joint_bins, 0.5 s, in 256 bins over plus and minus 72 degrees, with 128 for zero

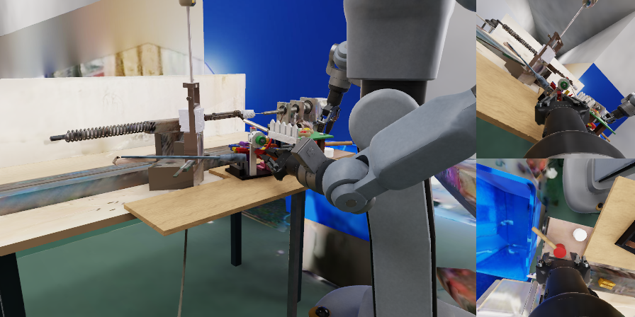R joints -147 6 69 123 -73 20 -36, 253 -399 55, 26 -5 -96, 17 99 0, 68. L joints -77 77 154 -96 -44 -13 44, 284 82 88, 82 -57 -1, -43 -63 65, 14. Camera -71 926 307, 44 -86 -25, -89 -45 0

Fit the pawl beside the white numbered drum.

128 128 128 128 128 128 128 169 127 129 127 130 103 154 132 0
